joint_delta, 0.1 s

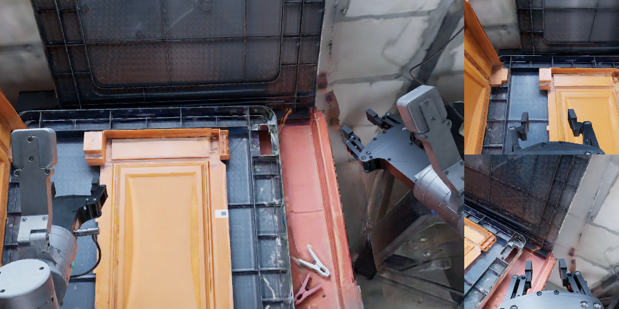R joints -16 28 -4 -124 18 36 1, 465 -199 214, 88 23 -40, 31 -94 14, 36. L joints 0 20 5 -119 -30 64 11, 487 220 197, 78 -12 -62, -15 -99 0, 55. Camera 131 88 914, 44 -12 -89, -26 -96 0

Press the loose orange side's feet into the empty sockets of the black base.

R464581442574402270553497 L425491529579501529499499
